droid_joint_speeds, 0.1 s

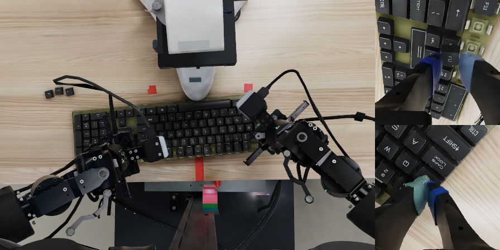R joints 6 46 -48 99 33 0 -46, 198 -134 39, 20 17 -96, 70 -71 2, 0. L joints -17 -57 69 113 -17 -6 56, 155 150 58, 19 -6 -98, -96 -22 -17, 16. Camera 147 -7 853, 7 4 -100, -1 -100 -4

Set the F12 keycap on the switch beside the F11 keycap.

[0.00, 0.00, 0.00, 0.00, 0.00, 0.00, 0.00, 1.00, 0.18, 0.18, 0.06, 0.14, 0.18, 0.19, 0.19, 0.89]
